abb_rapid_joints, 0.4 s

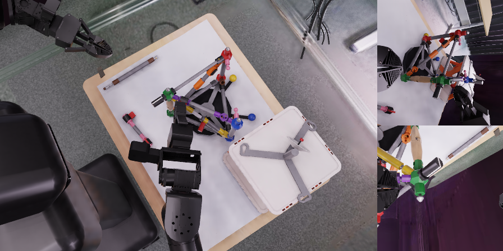R joints -34 -48 58 -136 33 19 36, 393 53 261, 46 78 -42, 38 26 89, 0. L joints -62 124 -97 -135 60 -14 -29, 297 301 269, 57 -69 -45, -78 -63 0, 0. Camera 270 -193 1102, 13 21 -97, 85 -53 0
T_ROB_R: MoveAbsJ [-33.7,-48.4,57.8,-136.1,32.8,19.1,35.8], vmax, fine, tool0;
T_ROB_R: g_MoveTo 0.0;
T_ROB_L: MoveAbsJ [-62.0,124.1,-96.7,-134.9,60.4,-14.1,-29.2], vmax, fine, tool0;
T_ROB_L: g_MoveTo 0.0;

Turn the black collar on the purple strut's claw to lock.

T_ROB_R: MoveAbsJ [-32.0,-48.9,59.1,-134.6,34.1,17.9,33.3], vmax, fine, tool0;
